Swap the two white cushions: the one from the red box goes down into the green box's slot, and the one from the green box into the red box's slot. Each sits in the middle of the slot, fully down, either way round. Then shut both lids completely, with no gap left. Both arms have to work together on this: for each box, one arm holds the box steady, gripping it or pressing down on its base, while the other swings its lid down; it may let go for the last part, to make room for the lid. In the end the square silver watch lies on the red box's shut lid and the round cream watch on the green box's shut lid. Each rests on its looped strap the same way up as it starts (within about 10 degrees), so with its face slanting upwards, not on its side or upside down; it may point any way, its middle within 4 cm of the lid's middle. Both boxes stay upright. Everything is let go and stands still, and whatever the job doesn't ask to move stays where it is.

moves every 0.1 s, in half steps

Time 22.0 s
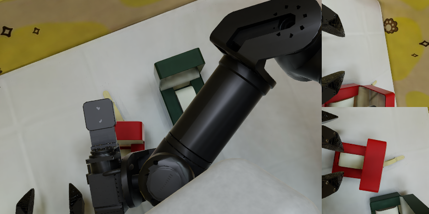C577 R479723270497598519598498522038e548635302 L444733261488556582599503513066e461660130

R494414538502464502475e539408529 L560512499498512498466
R489432561507468508484e544412524 L564512499498510498476
R488448594510468510481 L575512502499508496467
R486460612510470512488 L581512505499506496476
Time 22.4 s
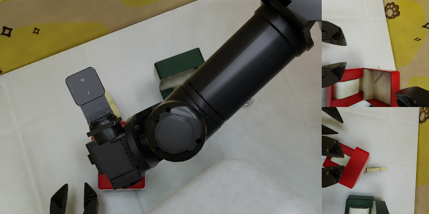C577 R477711282487597520588502547013e558620306 L457735261493557582600502506029e459660130

R491488609510472510490 L583514506499508494472e494514509
R497514591510470508500 L578514507499510494482e489514512
R507552571511466504494e530514502 L546526504501508496485
R511576564514462501500e518530502 L518538502500502498494
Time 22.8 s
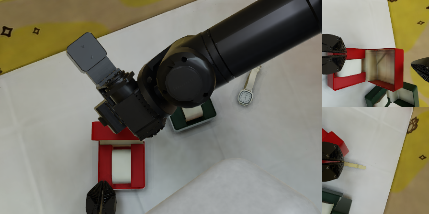C577 R475716300475594523572502569000e566617307 L469739262499557582600499502000e459663132

R514576538508470500500 L502538498
R512558529506478499500 L502528502
R507530516502488498500 L500514502e490508506
R505510505 L500508498e489502504
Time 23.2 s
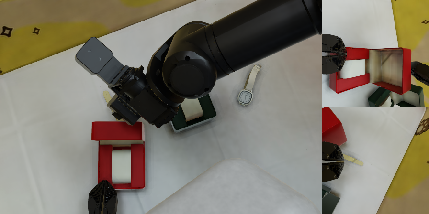C577 R477726305472593523562500578000e567620307 L469743262499557582600499502000e458665134

L501508496
L501508496
L501508496
L501508496
L501508494
L501508494
R502502482498498500500 L501510494
R501506466498496498500 L501510494
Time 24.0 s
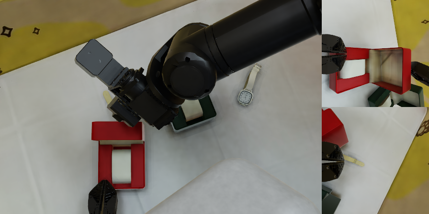C577 R477726303472594522562500579000e566620307 L469743263499556583600499502000e458665134

R500498453 L501510494
R501490449 L501510494
R499488440498498500500 L501510494
R500490433 L501510494
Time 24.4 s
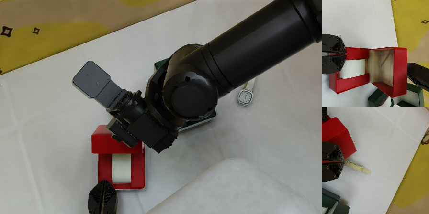C577 R477724292473594522561499579000e565622307 L469743263499556583600499502000e458665134

R499498430e495534497 L501510494
R501506431498498500500e493544496 L501510494
R499512436 L501510494e487502501
R500512445496498499500 L501510494e487502501
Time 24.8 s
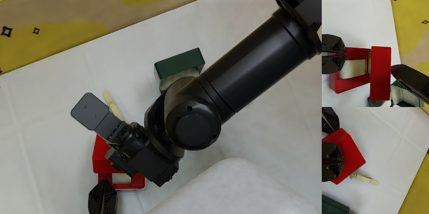C577 R477725280473594521560500580000e563628306 L469743263499556583600499502000e457665134

R500516453 L501510494
R501518457 L501510494
R503518468e495534493 L503490478
R505514479500498498500e501530494 L506468462
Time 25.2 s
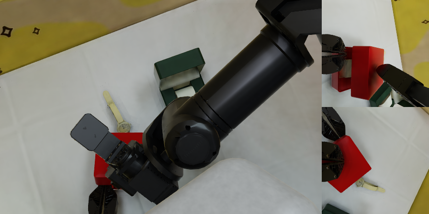C577 R478728273474594520560499580000e560634305 L470741260499557582600499502000e456663132

R502514482 L508458455
R498516481 L508460453
R500518482 L505480468
R503520484498498500500 L503496488
